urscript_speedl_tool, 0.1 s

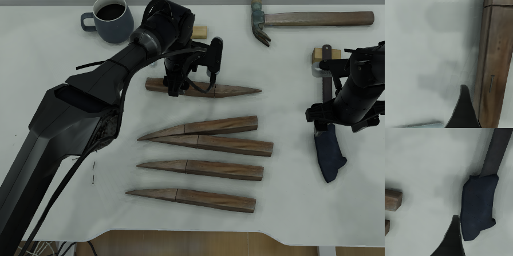R 258 755 338, 0 100 0, 100 0 9, 68. L -49 801 478, 2 100 4, -16 4 -99, 49. Camera 842, -3 91 41, 100 3 0

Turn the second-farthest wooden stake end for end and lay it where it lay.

speedl(in_tool([0.000, 0.000, 0.000, 0.00, 0.00, 0.00]), a=5) # right
rq_move(78) # right
speedl(in_tool([0.047, 0.029, -0.068, -0.01, 0.00, -0.10]), a=5) # left
rq_move(129) # left
